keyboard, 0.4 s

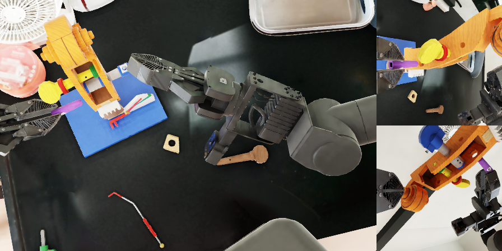R -82 625 207, -93 -22 29, -6 -70 -71, 1. L -248 751 158, 78 51 36, 41 3 -91, 15. Camera 928, 0 98 18, 100 0 0

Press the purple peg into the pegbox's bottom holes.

R> a4 f48 s4 k15 e1 j4 L> a1 f1 s2 x15
